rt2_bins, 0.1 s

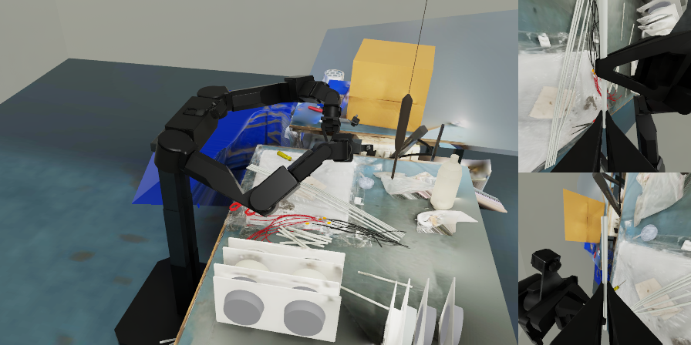R 689 64 266, 9 91 -41, 15 -42 -90, 4. L 623 70 262, 8 -65 -75, -5 -76 65, 4. Base. Camera 788 -1474 1176, -23 79 -56, 96 27 0

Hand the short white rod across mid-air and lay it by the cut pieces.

0 128 128 128 128 128 127 255 128 128 128 128 128 128 189 128 128 128
